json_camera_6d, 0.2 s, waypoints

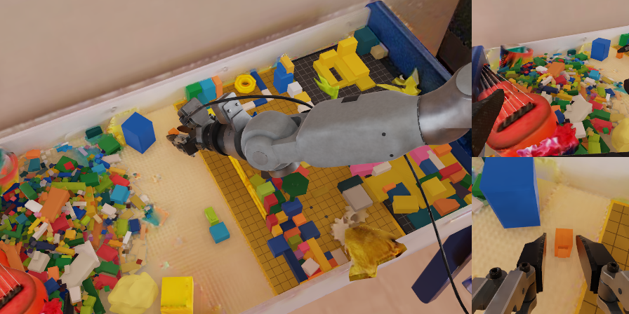R -125 -48 1135, -59 -6 81, 65 -63 42, 31. L -295 205 800, -18 -64 74, 98 -17 9, 100. Camera 952, 0 -55 -83
{"right": {"position": [-0.125, -0.048, 1.135], "rotation": [-0.484, -0.774, -0.409, 0.651, -0.630, 0.424], "gripper": 0.031}, "left": {"position": [-0.295, 0.205, 0.800], "rotation": [-0.067, -0.747, -0.662, 0.982, -0.166, 0.089], "gripper": 0.100}}

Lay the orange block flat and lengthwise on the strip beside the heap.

{"right": {"position": [-0.123, -0.041, 1.146], "rotation": [-0.484, -0.774, -0.408, 0.653, -0.630, 0.421], "gripper": 0.032}, "left": {"position": [-0.295, 0.205, 0.800], "rotation": [-0.066, -0.746, -0.663, 0.982, -0.165, 0.089], "gripper": 0.100}}
